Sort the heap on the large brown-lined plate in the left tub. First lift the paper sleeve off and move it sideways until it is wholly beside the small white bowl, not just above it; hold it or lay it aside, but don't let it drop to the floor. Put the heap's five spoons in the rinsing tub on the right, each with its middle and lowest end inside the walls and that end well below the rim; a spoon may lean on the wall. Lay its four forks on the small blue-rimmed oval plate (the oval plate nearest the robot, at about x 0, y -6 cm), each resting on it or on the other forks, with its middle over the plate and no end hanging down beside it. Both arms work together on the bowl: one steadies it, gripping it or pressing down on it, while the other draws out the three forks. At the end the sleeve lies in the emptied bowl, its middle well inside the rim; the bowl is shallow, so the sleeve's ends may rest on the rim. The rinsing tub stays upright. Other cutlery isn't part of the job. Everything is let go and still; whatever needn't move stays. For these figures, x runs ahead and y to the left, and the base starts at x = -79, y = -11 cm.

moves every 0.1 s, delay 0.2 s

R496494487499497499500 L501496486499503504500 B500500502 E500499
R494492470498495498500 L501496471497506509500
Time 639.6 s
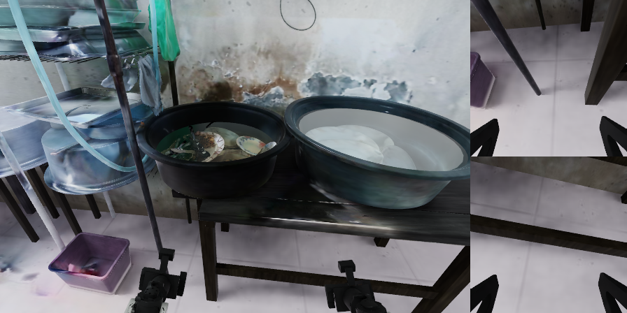C532 R593694358510564576599484501089e584659207 L448688365495560579599516495089e451659212 E500531

R493489462498493498500 L501496461496507512500
R497502467497495498500 L496503469496505509500
R497502468497495498500 L497501471497505508500
R494496466497494498500 L500498467496506510500
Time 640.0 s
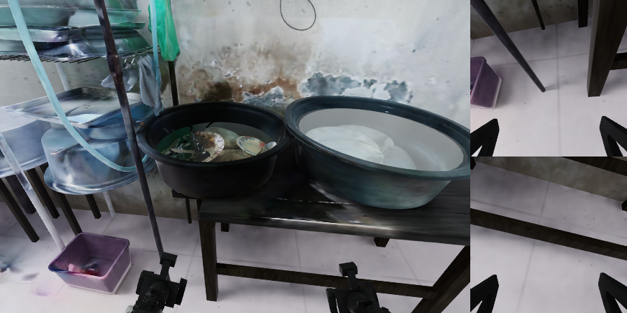C532 R590688350506563577598482507089e588658200 L449684356494561579596524488089e445658205 E500531

R492488463498492498500 L501493463497507512500
R498494472498495498500 L499500471497505508500
R497497471497495498500 L498501471496505508500
R494495467496494498500 L500498468496506510500
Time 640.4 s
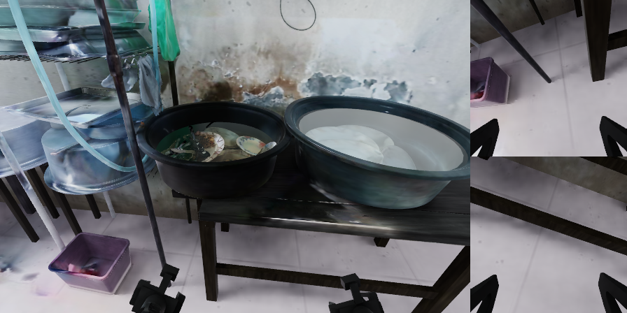C532 R587683340501564577596479516089e594656190 L450681345493562578592535481089e437655196 E500531

R489488463497492498500 L502491464497508512500
R497495472497495498500 L498497473497505508500
R497493474497495497500 L499497474496505508500e485490481
R494486473497493497500 L501493472496506510500e483488482
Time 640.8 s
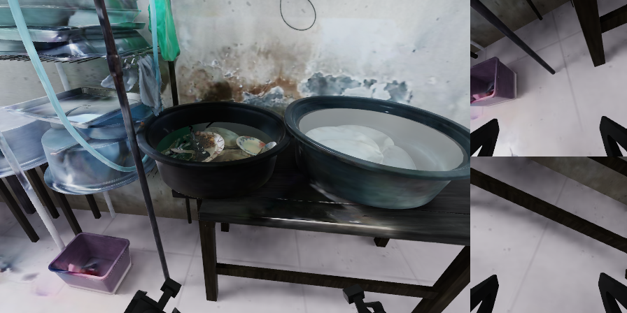C532 R583679330497566575595477523089e599652182 L450678336492563577586544474089e429651188 E500531

R489476471498491497500 L503484469497508511500
R497486480498494497500 L501494477497506508500
R496483483499492492500 L499488477500507511500
R493475482499489488500 L503479472502510514500e473478480
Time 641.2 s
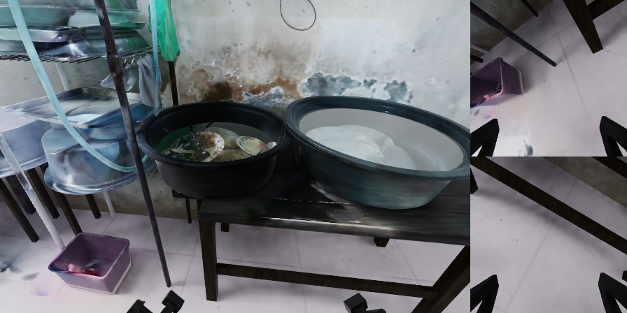C532 R579673321493568573591475533089e607648176 L452673326491565576578551465089e422647182 E500531

R489459484500485486500 L508466469504514516500e466472480
R493454490501485484500 L507467470503514515500
R492452495501488485500e462519504 L508463476504514515500
R486449496501487486500e469519515 L508459479505514516500
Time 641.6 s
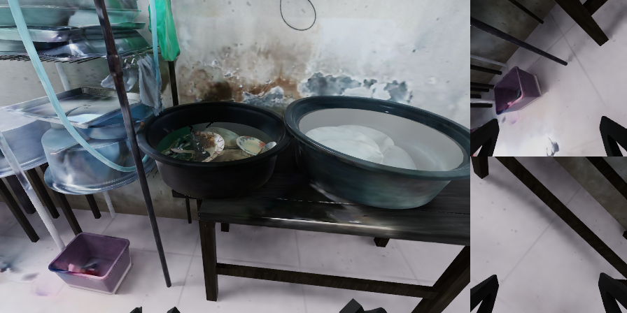C532 R576660314491569572578460548089e618643176 L453662315490560580561566457089e409638176 E500531

R486440497501485484500e490513529 L507456481505514517500e464469500
R487433499502484482500e512507543 L508456480505514517500e469470499
R488433500503483481500e530499555 L509457479505513515500
R488435501503483481500e542491565 L511459479504514514500
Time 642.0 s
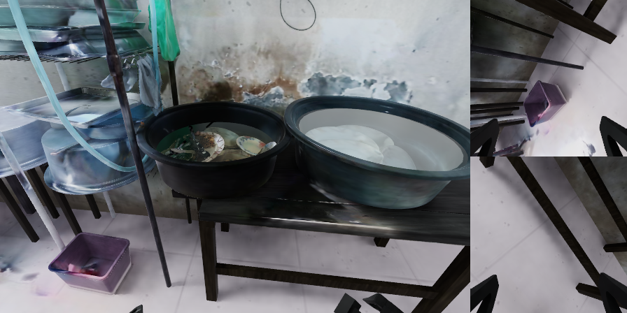C532 R571645312492571570561448560089e612647181 L457645308494552585537581454089e393625177 E500531

R491437501503484482500e545485571 L509456482505515516500
R491438501503484482500e540482577 L508453483505514517500e468461509
R489436501503483481500e531481584 L509453482502512513460e476468508
R487432501503482480500e542464598 L510451482500509507460
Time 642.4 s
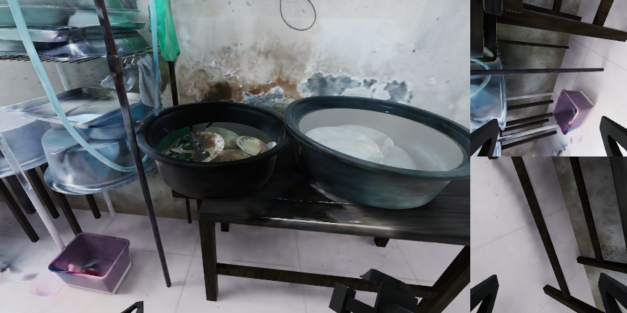C532 R567627311492571570540438567089e622646198 L461629301500545589517588455089e382614179 E500531

R484428502503481478500e568420609 L511451482496506501460
R482422502503479476500e581383615 L509451487495505498466e505488500
R488434502502483478500e568391588 L505465490496502498482e518493483
R487435502498480480500e553397583 L504465499497502496494e536510475
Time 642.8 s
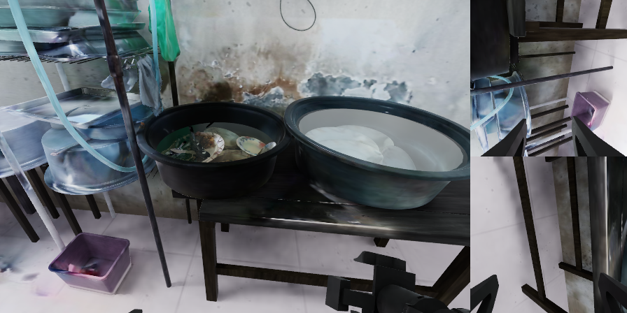C532 R559611313491571570519432571089e629638220 L462608295508547588500588453034e371602184 E500531

R491452501497483483500e540414557 L502474497496500497500
R496467501497487486500e528431532 L500479495497498499500e535497470
R494468503494485488500e515441531 L502472499497501498500e544505474
R499476505495492493500 L502477496497500498500e550504466
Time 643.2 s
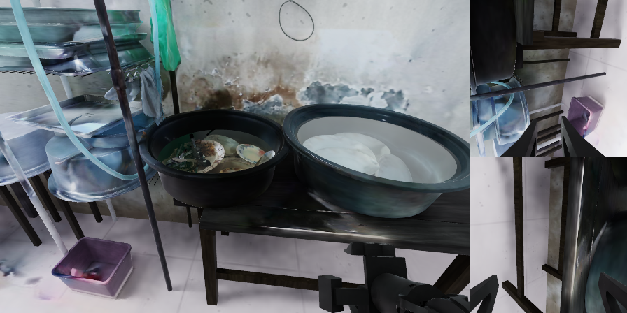C531 R556603314489572569500431572089e640626236 L465604293511550586502586449021e382609178 E500531

R501482507 L500480493497498498500e543492466
R494482502494494500500 L501474498496500496500e539493479
R493490496491494500500 L503479494495500497500
R497488502496498500500 L500478495499498500500
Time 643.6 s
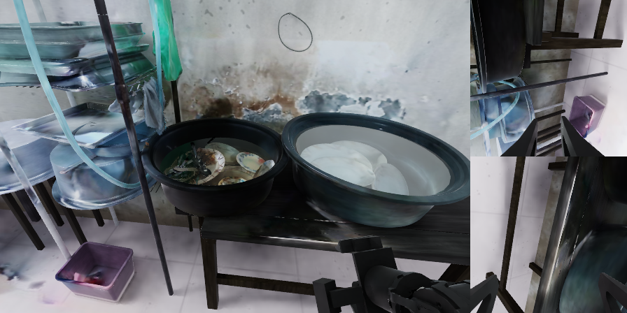C531 R553608314489575565486434574089e642623239 L465609291514553584502584446021e391621170 E500531

R495480505495495499500 L501474497497501498500e522478489
R495487500492494499500 L503479494495501498500e525479485
R497489502496498500500 L499478496499497500500e522476484
R494481504494495499500e501464508 L502474498497501497500
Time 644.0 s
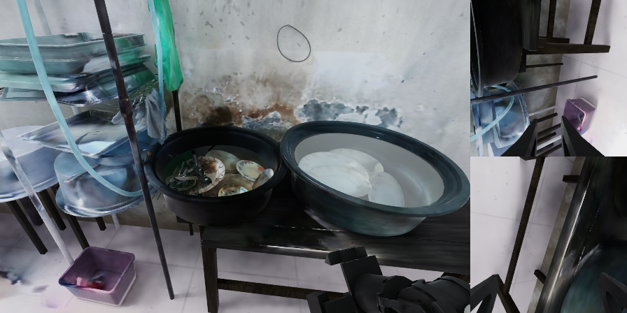C531 R549614314484581556478441578089e640624238 L465611289516557581504581442021e398622163 E500531

R494487499492494499500e504462505 L503478495495501498500
R498488503496497500500 L499479496e516472488
R497477508496495499500 L503474498497502498500e525481492
R495487500493494498500 L502478495496500497500
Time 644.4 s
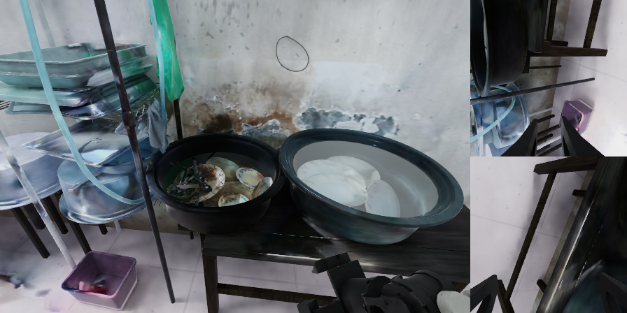C531 R548618311480584550473446580089e641623236 L468611284518558579505580440021e406624157 E500531

R496491501496497500500e506463500 L500479495498497500500
R493480505494495500500e505458513 L502475497496501498500
R498486500492495498500 L503478494495501498500
R501484508 L499478497499498502500e518471487
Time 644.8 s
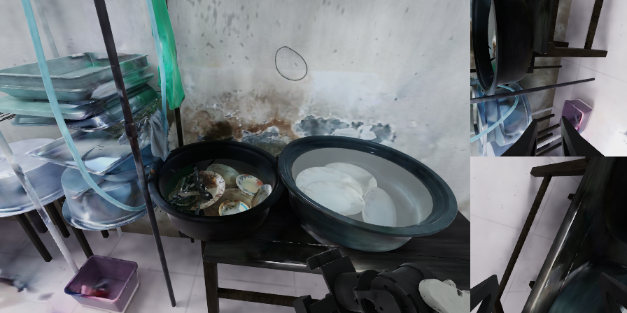C531 R544624317477586545467450580089e640622242 L468614286519561577508577437021e412626157 E500531

R493479507495494499500e498465514 L503475497496502498500e526481494
R493488498491494499500e501463511 L504478494495501497500
R497489503495497499500e504464508 L499478497500497500500
R498480510498497499500 L501480494497499500500e510468490
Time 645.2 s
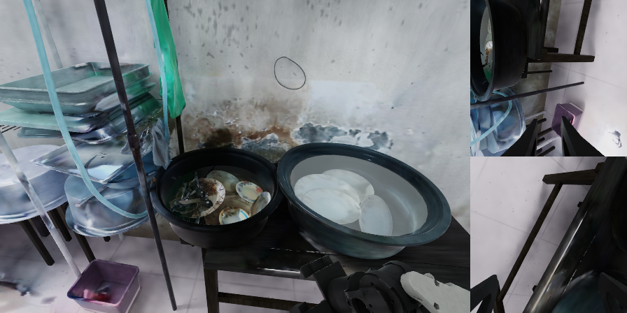C532 R543630316476589539462455581089e641622242 L469618282522565573507573432021e416628153 E500531

R499488503496497499500 L502484492496500499500
R494486502493494499500 L502475498497501498500
R494490501495496500500e500469507 L501480496497500500500
R491485503494495500500e498465514 L502477496497501499500e508472497
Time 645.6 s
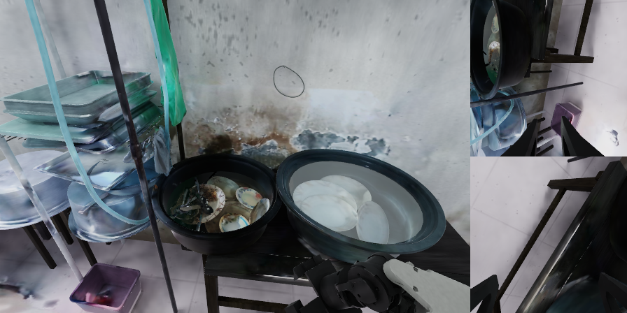C531 R540638321475592531455460580089e641622250 L469621284522566572509572431021e420631154 E500531

R497485505497497499500 L501480496498499500500e510469491
R501486507 L501486496
R495489505496496499460 L502483496496501498500
R494495501494496499460e496477508 L501485495497500499500
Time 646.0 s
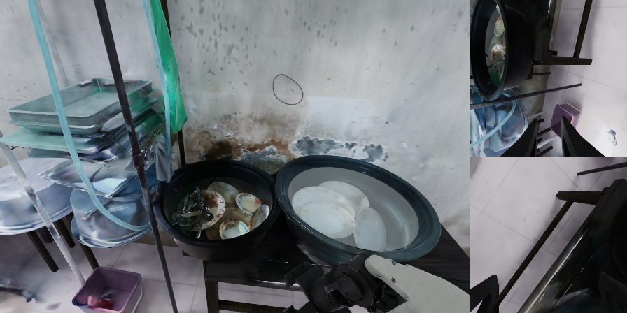C532 R538643317473594523449466579089e642621250 L471622279523567571509571430021e424631148 E500531

R489491504493494500460e492472514 L501477498497501498500e509476499
R494486506497497500480 L501481495497500500500e510472493
R494484510496495499500 L502477496496501498500
R494490505496497500500 L501480496498499500500
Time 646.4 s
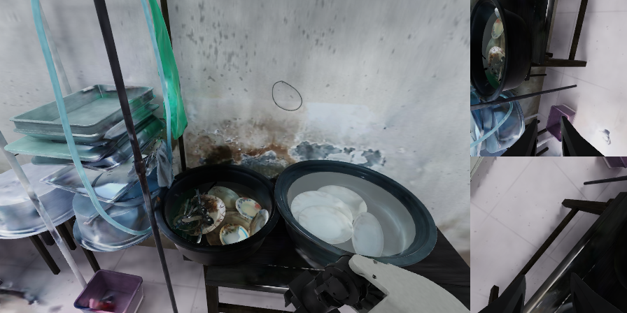C531 R535647316473595516445471578040e639618251 L472621277526569567509568427021e424627147 E500531

R494493501496498500500 L501486496
R487493506494493497500e487484525 L500494498
R476494511491487493500e474485545 Le505495498
R469495520491484492500e464486557 Le506500500
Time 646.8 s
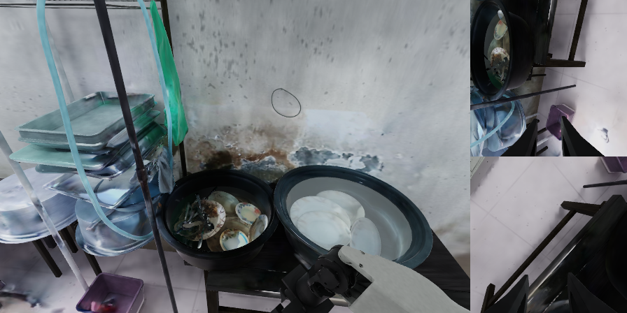C531 R534651323473595513441473576035e637620257 L473623279525570567510567426021e427628148 E500531

R466490528493484494500e461485558
R470494525493486494500e465483551
R480497516496492496500e479483535
R485496513497495497500
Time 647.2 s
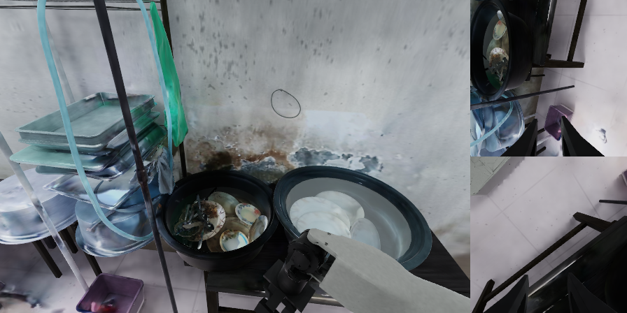C531 R526654327481598497426488566035e628617272 L473623278526571566511566425021e429628147 E500531

R489497510497495498500
R491502509496495497500e489484521
R489501504497496498500e492480521
R492499505498496498500 Le505502501
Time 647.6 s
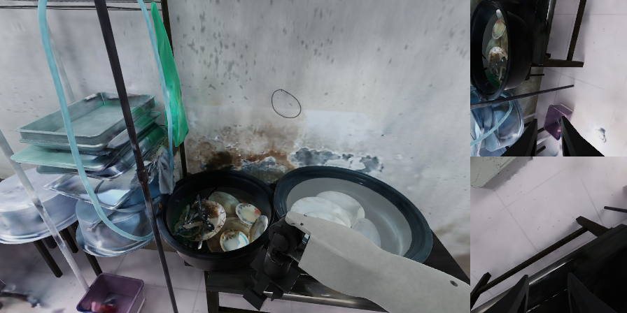C531 R521654332486599491420494560035e621612283 L473624278526571566511566425021e429628147 E500531

R492492513500498499500 Le505502501
R493497509499498499500e493483516
R492499504497497499500e494480517
R495500503497497499500
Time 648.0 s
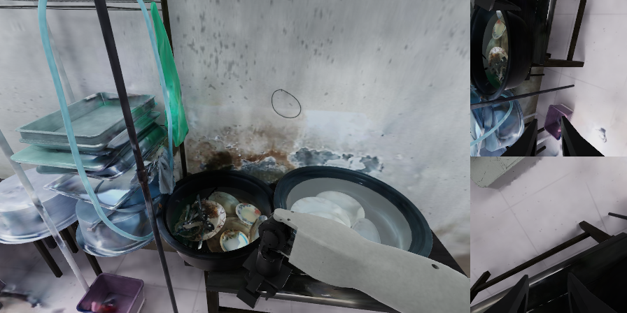C531 R517654333489599488417498556035e619607288 L473624278526571566511566425021e430628147 E500531

R497494507
R497495503e499494504 L500498500
R499498500e500495503 L500498500
L500498500
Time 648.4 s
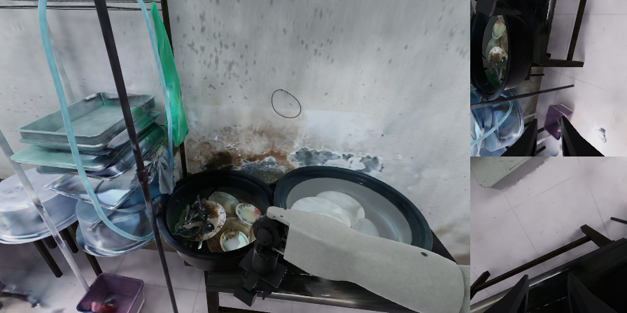C531 R516655334491598485416500554035e617603292 L473624278526571566511566425021e430628147 E500531

L500498500
L500498500
hold
L500498500
L500498500
L500498500
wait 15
E485644
E485644
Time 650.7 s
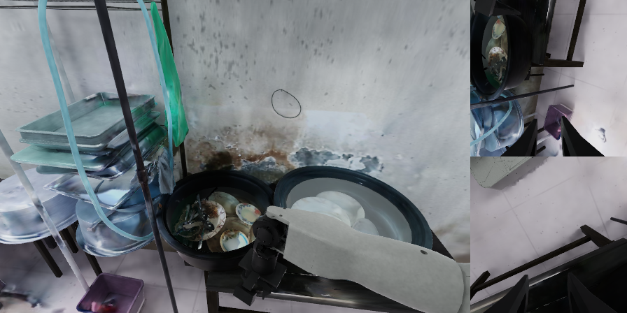C531 R516655334491598485416500554035e617602293 L473624278526571566511565425021e430628147 E500535

E491604
E498530
hold
hold
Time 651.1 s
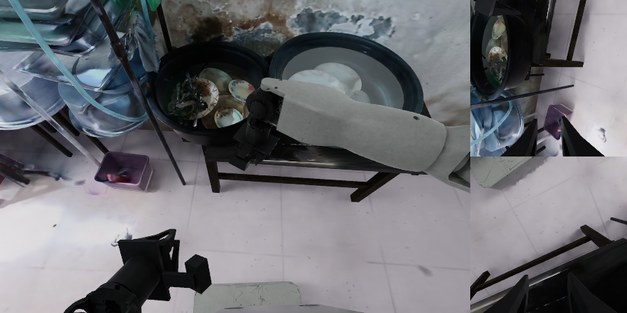C560 R506648333491598484414500550035e609595296 L465617275523571567514565426021e427621143 E497560

B505500501
B510501502
B515502503
B518502503
B520503503
B520503503
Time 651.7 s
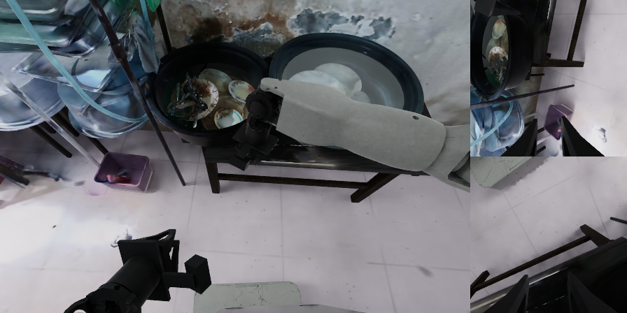C561 R514649327491598484414500551035e617596289 L473618270523571567513565426021e435622137 E497560

B520503504
B521503504
B521503504
B521503504
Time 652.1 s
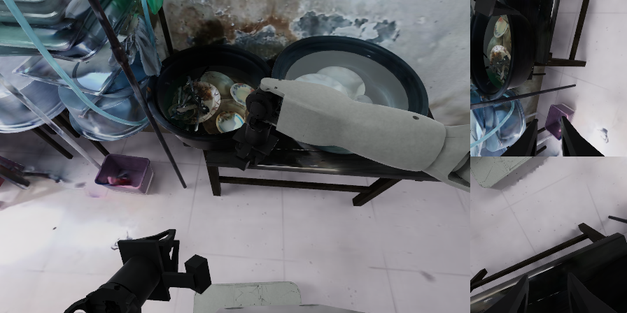C560 R511647330491598484413500550035e614594293 L471616272523571567514565426021e433620140 E497560

B521503504
B520503503
B520503503
B520503504
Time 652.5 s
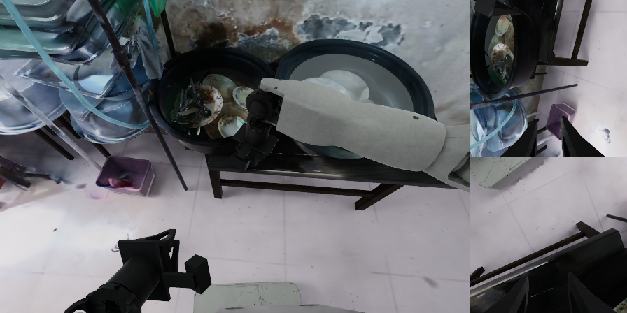C560 R511649332491598484413500550035e614595295 L471617274522571567514565426021e434622141 E497560

B520503504
B520503504
B521503504
B521503503
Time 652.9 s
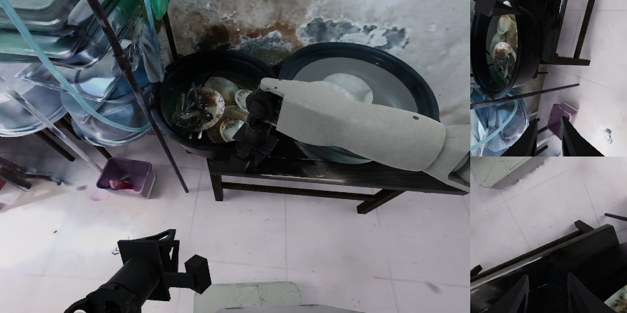C560 R511647333491598484413500550035e614594296 L471616275522571567514565426021e434620142 E497560

B521503503
B521503504
B520503504
B520503504
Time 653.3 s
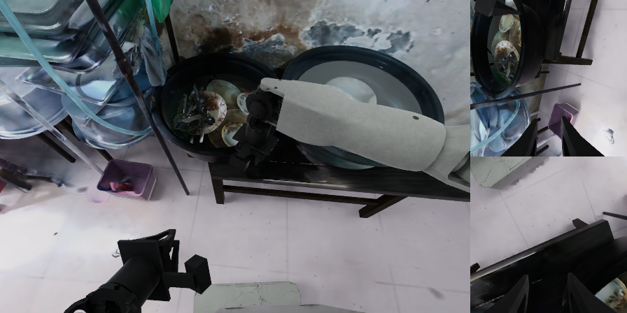C561 R517650328491598484414500551035e619596291 L476618271523571567513565426021e437623139 E497560

B520503504
B520503503
B521503503
B521503503
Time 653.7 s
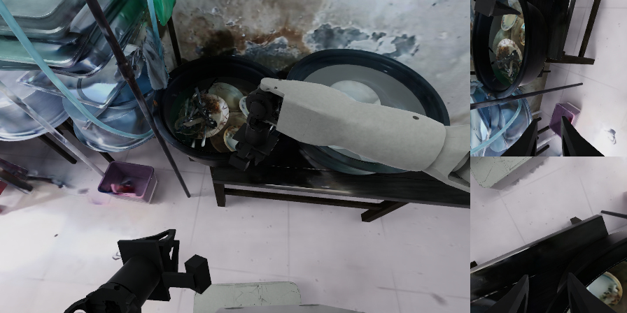C561 R515646329491598484413500550035e618593292 L475615272523571567514565426021e437619139 E497560

B521503504
B521503504
B520503504
B520503504
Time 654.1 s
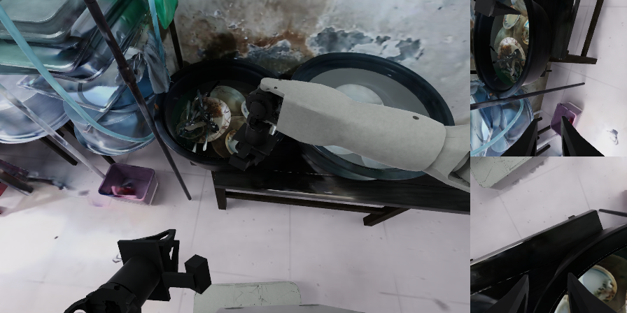C560 R509647330491598484414500550035e612593292 L469615272523571567513565426021e430620140 E497560

B520503503
B520503503
B521503503
B521503504
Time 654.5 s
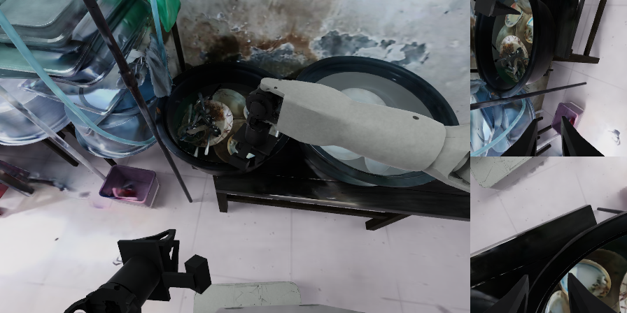C560 R512650327491598484414500550035e615597290 L472619270523571567514565426021e433623137 E497560

B521503504
B521503504
B520503504
B520503503
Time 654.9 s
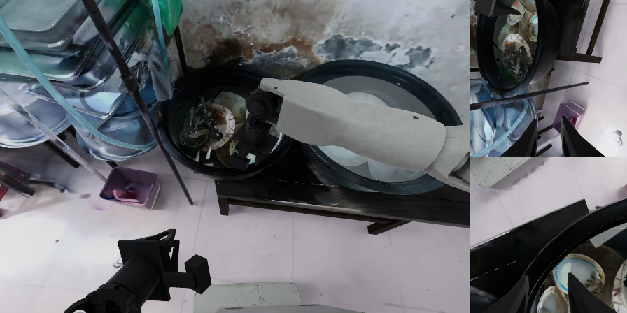C560 R509642333491598484413500550035e612589296 L468611276523571567514565426021e431616143 E497560

B520503503
B521503504
B521503504
B521503504
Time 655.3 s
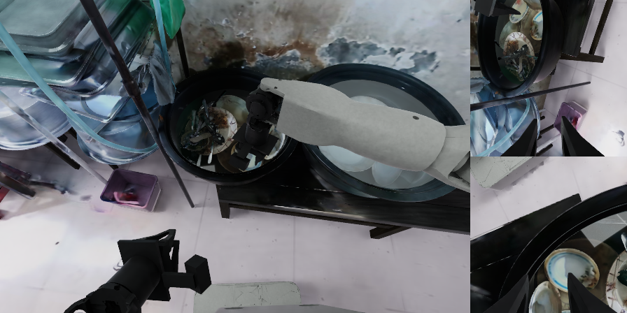C561 R510650329491598484413500550035e614597292 L470619271523571567514565426021e433623138 E497560

B521503504
B520503504
B520503503
B520503503
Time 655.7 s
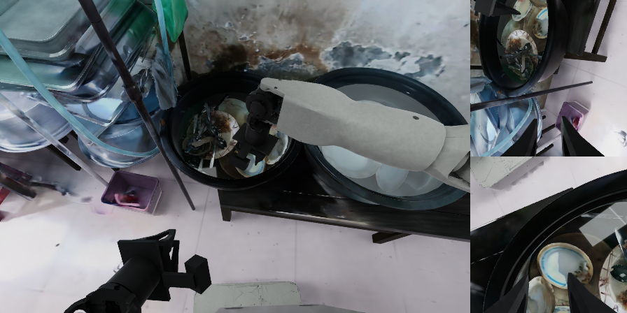C560 R509652335491598484413500549035e613599299 L470620277522571567515565426021e433625144 E497560

B520503503
B521503504
B521503504
B521503504
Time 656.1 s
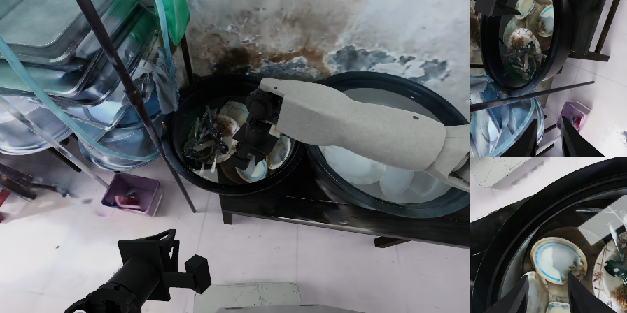C560 R512647331491598484414500551035e615593293 L471615273523571567513565426021e432620141 E497560

B521503504
B521503503
B520503503
B520503504
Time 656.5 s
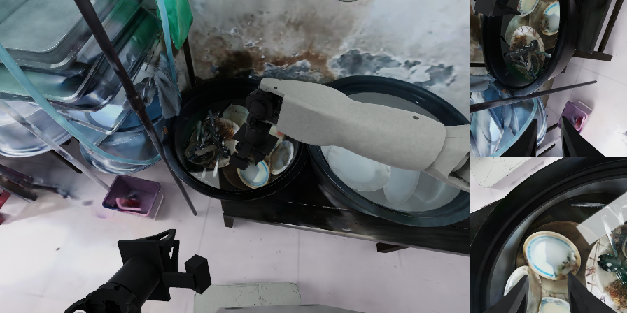C560 R511647330491598484414500551035e614594291 L470616273524571566513565425021e430620141 E497560

B520503504
B520503504
B521503504
B521503503
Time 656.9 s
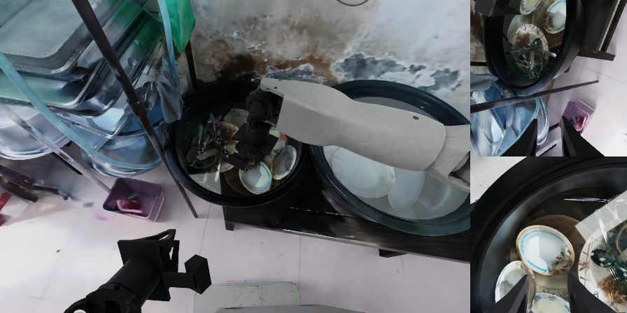C561 R512649330491598484413500550035e615595294 L471617273523571567514565426021e434622140 E497560

B521503503
B521503504
B521503504
B520503504
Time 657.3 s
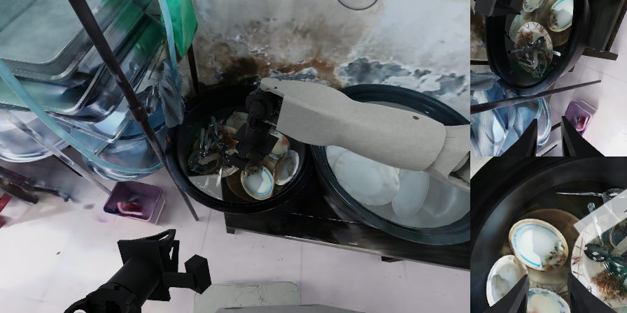C561 R514650328491598484414500551035e617597290 L473619271524571566513565426021e434623138 E497560

B520503503
B520503503
B520503504
B521503504
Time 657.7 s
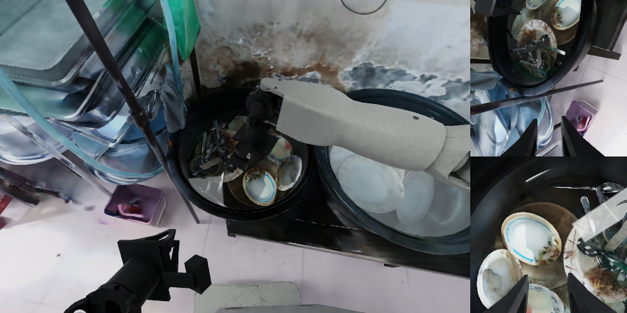C561 R512648332491598484414500551035e614594294 L471616274523571567513565426021e432621142 E497560

B521503504
B521503504
B521503503
B521503503
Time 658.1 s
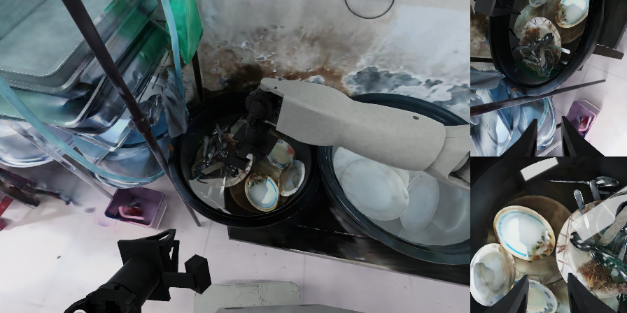C560 R509647330491598484413500550035e612594293 L469616272523571567514565426021e431621140 E497560

B521503503
B520503504
B520503504
B520503504
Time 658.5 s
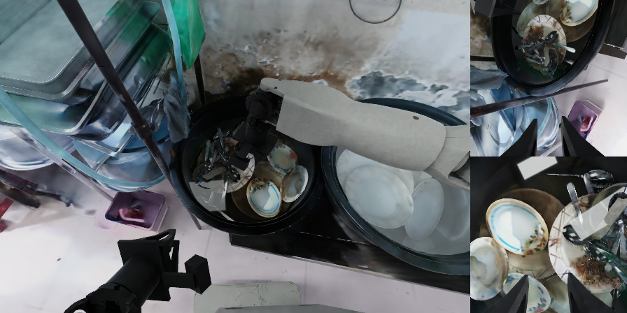C560 R516649335491598484413500549035e620596298 L476618277522571567514565426021e440622144 E497560

B520503504
B521503503
B521503503
B521503503
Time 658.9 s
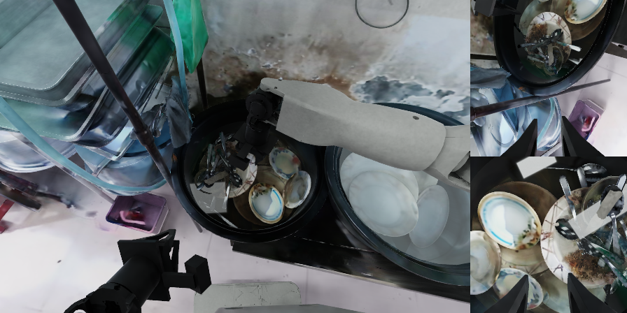C560 R515652330491598484413500549035e618598294 L475620272522571567514565426021e438625139 E497560

B521503504
B520503504
B520503504
B520503504
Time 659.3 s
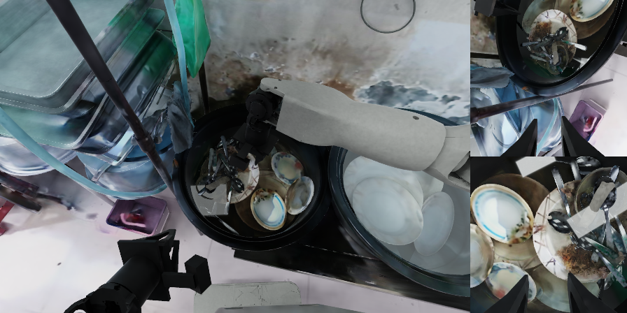C560 R511648333491598484413500549035e615595297 L471617275522571567515565426021e435621141 E497560

B521503504
B521503503
B521503503
B521503504
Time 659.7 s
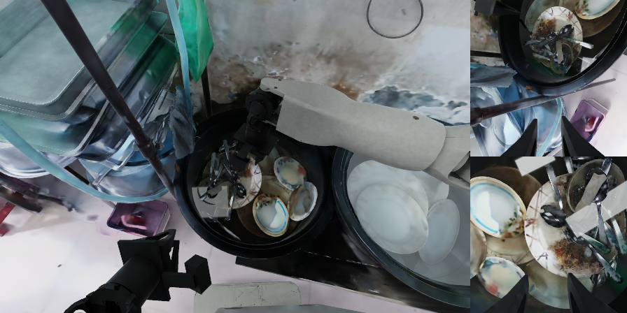C561 R512647329491598484413500549035e615594294 L472616271522571567515565426021e436620138 E497560

B516502503
B511501501
B506501501
hold
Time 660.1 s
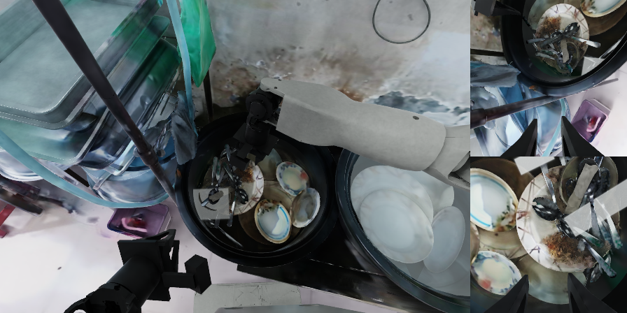C560 R511646331491598484414500550035e614592294 L471614274523571567514565426021e433619141 E497560

hold
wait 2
R492510494501507504496
R485522488502513508500
R490519488500509506500
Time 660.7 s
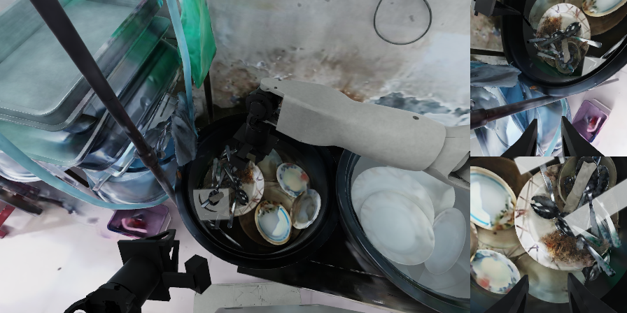C560 R515647328490598485415499552034e619594290 L475616270523571567513565426021e437620138 E497560

R493525483498509505500
R488525486500513508500e506516483
R491517490501510506500e506510488
R492518488500509505500
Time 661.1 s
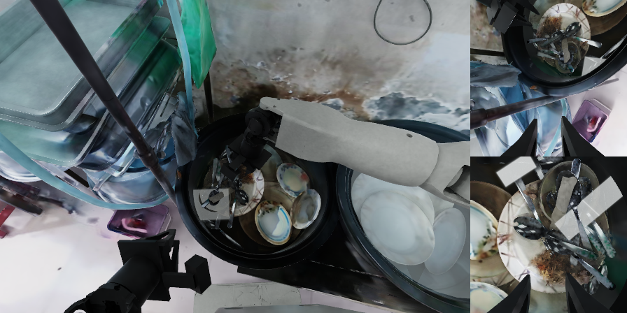C560 R510654324480597487422492562031e620600286 L475616270523571567513565426021e437620138 E497560

R487523487501513508500
R490518489501510506500
R492524483499509505500
R490523487500511507500
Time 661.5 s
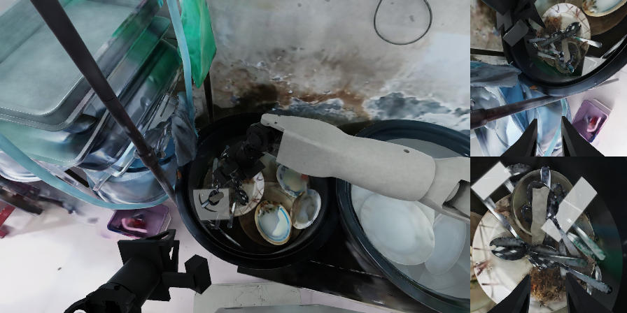C560 R503661322466594496437480575031e621607280 L475616270523571567513565426021e437620138 E497560

R490517491500510506500
R493515492499504503500
R493516495
R492514499
